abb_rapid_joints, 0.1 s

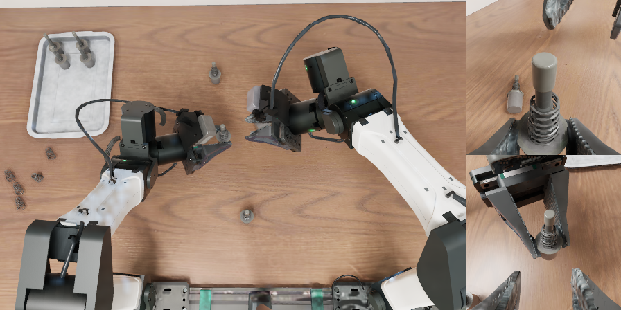R joints 23 97 73 -35 -48 -49, 316 17 194, 4 82 -58, 100 -6 -2, 36. L joints -5 88 36 12 59 34, 319 78 138, 32 -88 -34, -94 -35 2, 26. Camera 28 39 888, 32 2 -95, 0 -100 -2
T_ROB_R: MoveAbsJ [23.2,96.8,73.0,-35.1,-48.2,-48.9], vmax, fine, tool0;
T_ROB_R: g_MoveTo 36.4;
T_ROB_L: MoveAbsJ [-5.5,88.0,36.3,12.5,58.8,33.5], vmax, fine, tool0;
T_ROB_L: g_MoveTo 26.1;

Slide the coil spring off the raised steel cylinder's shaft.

T_ROB_R: MoveAbsJ [24.6,98.0,73.6,-33.4,-47.1,-47.3], vmax, fine, tool0;
T_ROB_R: g_MoveTo 36.1;
T_ROB_L: MoveAbsJ [-5.3,87.6,36.5,12.6,60.3,33.7], vmax, fine, tool0;
T_ROB_L: g_MoveTo 0.0;
